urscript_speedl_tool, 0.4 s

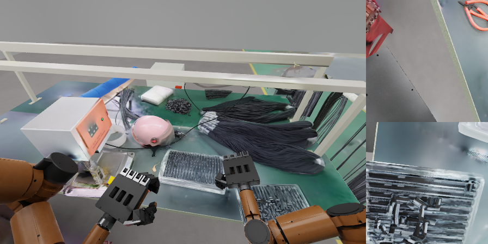R 229 708 447, 8 99 12, -59 14 -80, 23, tips -95 -80 143, -91 -106 143, -63 -118 139, -38 -90 42, -19 -109 35. L -118 628 301, 37 92 17, -17 -11 98, 41, tips -94 77 146, -98 118 149, -73 135 148, -37 90 43, -18 109 35. Base. Head 0 39. Camera 787, 0 63 78, 100 0 0

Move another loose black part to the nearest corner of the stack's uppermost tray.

speedl(in_tool([-0.044, 0.027, -0.005, 0.00, -0.01, -0.12]), a=5) # right
rq_move(218) # right
set_thumb([0.000, 0.000, 0.000]) # right
set_index([0.000, 0.000, 0.000]) # right
set_middle([0.000, 0.000, 0.000]) # right
set_ring([0.000, 0.000, 0.000]) # right
set_little([0.000, 0.000, 0.000]) # right
speedl(in_tool([0.000, 0.000, 0.000, 0.00, 0.00, 0.00]), a=5) # left
rq_move(188) # left
set_thumb([0.000, 0.000, 0.000]) # left
set_index([0.000, 0.000, 0.000]) # left
set_middle([0.000, 0.000, 0.000]) # left
set_ring([0.000, 0.000, 0.000]) # left
set_little([0.000, 0.000, 0.000]) # left
set_base([0.000, 0.000, 0.000])
set_head([0.00, 0.00])
